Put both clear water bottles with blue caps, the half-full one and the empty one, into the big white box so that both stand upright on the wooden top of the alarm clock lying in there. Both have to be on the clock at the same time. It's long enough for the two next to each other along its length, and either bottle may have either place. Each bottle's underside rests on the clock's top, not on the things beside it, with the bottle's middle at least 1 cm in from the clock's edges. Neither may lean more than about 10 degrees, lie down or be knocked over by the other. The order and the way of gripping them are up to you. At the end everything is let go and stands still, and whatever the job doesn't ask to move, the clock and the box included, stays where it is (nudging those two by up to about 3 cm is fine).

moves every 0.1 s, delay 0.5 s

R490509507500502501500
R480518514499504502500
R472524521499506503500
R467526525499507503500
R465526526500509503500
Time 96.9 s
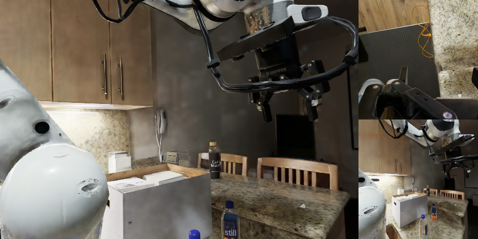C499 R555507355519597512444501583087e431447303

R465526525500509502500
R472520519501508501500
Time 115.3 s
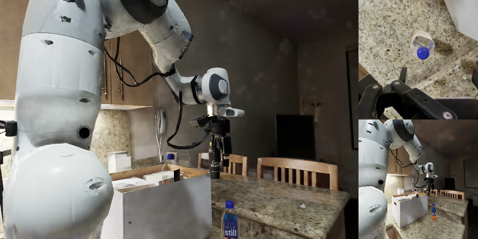C499 R538546443501600501486499599088e473446347

R501517498
R501513498
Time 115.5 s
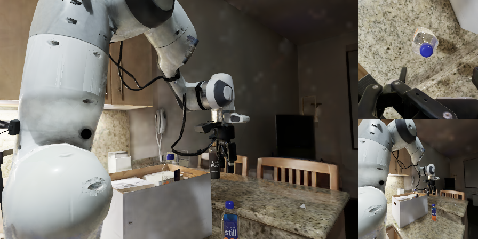C499 R540550442501600501486500599088e475447348

R502511498
R502510498
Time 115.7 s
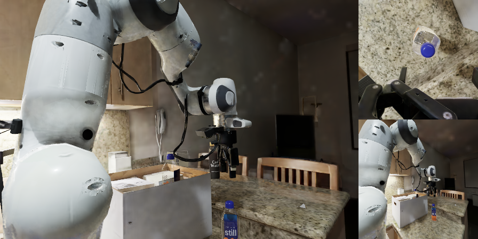C499 R541554442500600501486500599088e476448349

R502510498
R502510498
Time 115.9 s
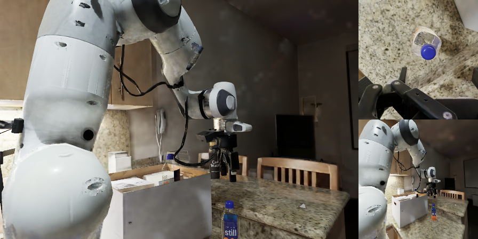C499 R541557442500600501485499599088e477448350

R501508499
R501506499
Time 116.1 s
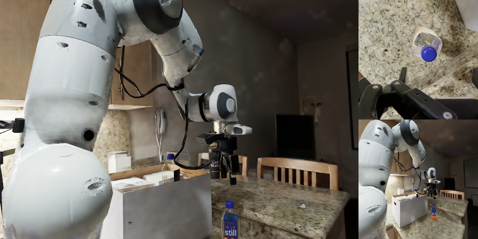C499 R541559442500600501485499599088e478449350

R501503499
R501501499
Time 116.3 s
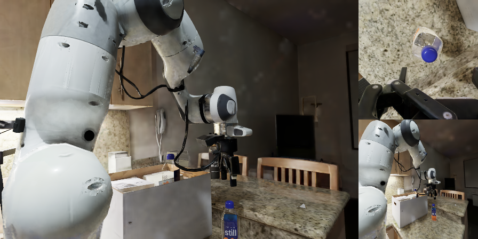C499 R541561442500600501485499599088e478449350

hold
hold
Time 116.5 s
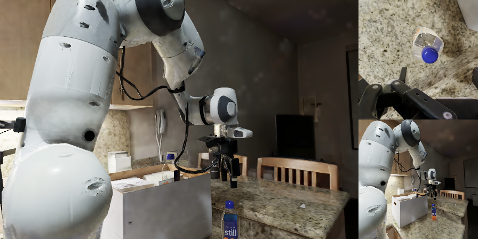C499 R541562442500600501485499599088e479449351

hold
hold
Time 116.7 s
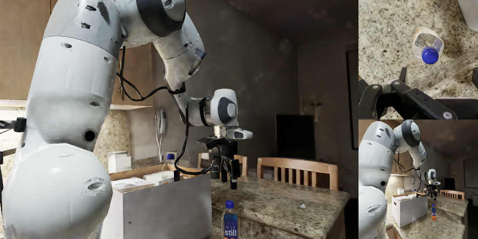C499 R541563442500600501485499599088e479449351

hold
hold
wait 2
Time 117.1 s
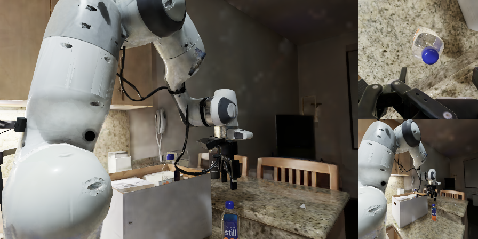C499 R541563442500600501485499599088e479449351

hold
R498512499
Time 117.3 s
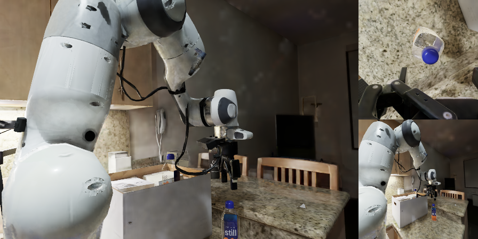C499 R541563442500600501484499599088e479449351

R498522499
R498529498
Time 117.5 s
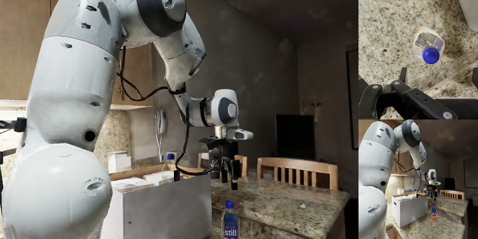C499 R541563442500600501484499599088e479449351

R499524499
R499521499
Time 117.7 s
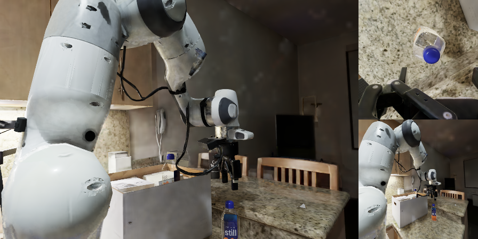C499 R542563441500600501484499599088e479449351

R500517499
R500515499
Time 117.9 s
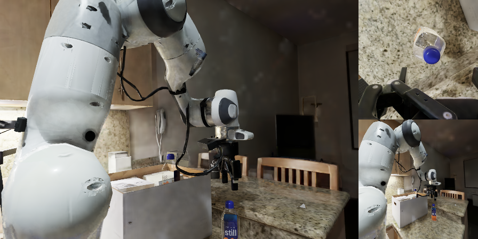C499 R541564441500600500484500599088e480450351

R501514498
R501513498
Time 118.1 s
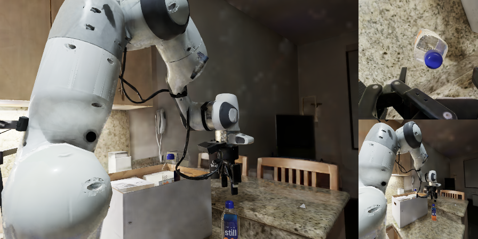C499 R541568441499600500483500599088e481450352

R501512498
R501511499
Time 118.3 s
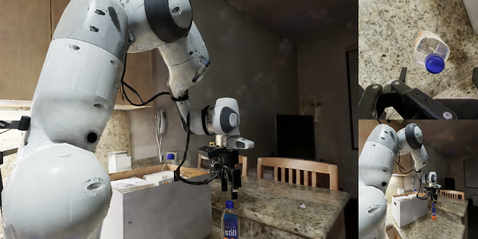C499 R541572441498600499483500599088e483451353

R500511499
R500509499
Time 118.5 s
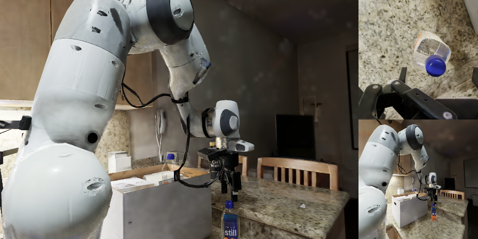C499 R541574441498600500483500598088e483452354

R500506499500502498500
R501503499500502498500
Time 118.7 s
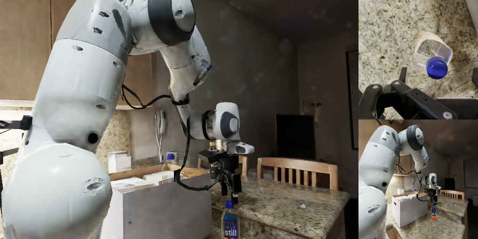C499 R541575441498600500483500598088e484452354

R501502500501502498500
R501501500501502498500
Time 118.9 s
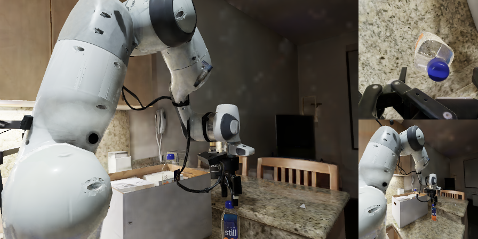C499 R541577440498600500482500598088e484453355

R500501500501502498500
R499501500500502498500
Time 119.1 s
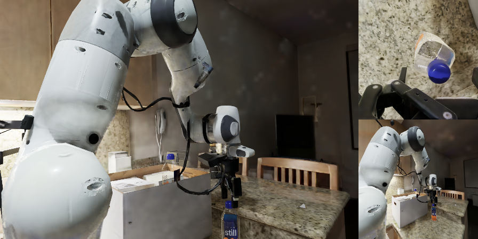C499 R540578440498600500482500598088e485453355

hold
hold
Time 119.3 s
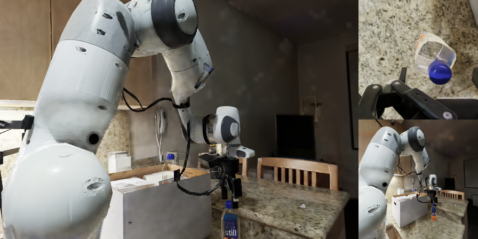C499 R541579440498600499482500598088e485453355

hold
R500498499500501500460
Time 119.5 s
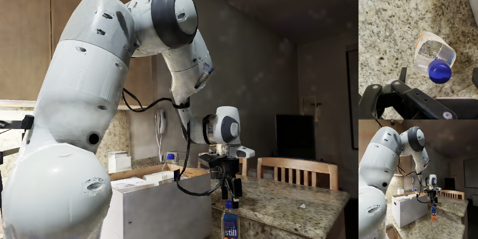C499 R541579440498600500482500598088e485453355

R501498498500500500460
R501498498500500500460
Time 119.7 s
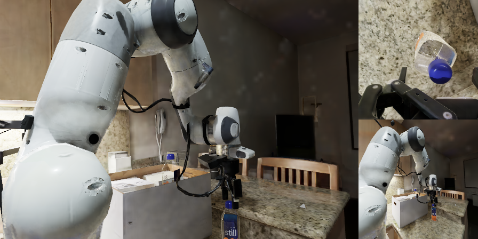C499 R541579440499600500483500599088e485453355

R500498499500500500460
R499498499500500500460
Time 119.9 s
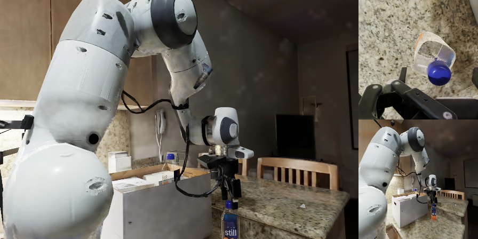C499 R541579441500600500484500599088e485453355

R499498499500500500460
R499499499500500500460
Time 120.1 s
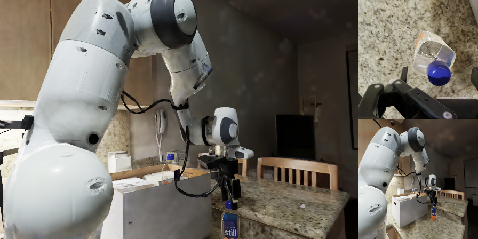C499 R541579441500600500484500599081e485453355

R499499499500500500460
R499500500500500500469
